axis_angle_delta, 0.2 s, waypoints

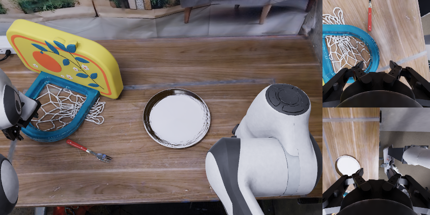R 324 -242 308, 1 2 -100, -100 1 -1, 85. L 560 413 96, -1 2 -100, -91 40 2, 85. Camera 86 -37 1042, 49 -2 -87, -4 -100 0

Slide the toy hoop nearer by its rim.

left position: 0.5 -0.1 -0.6; rotation: -0.86 -0.49 -0.13 1.1
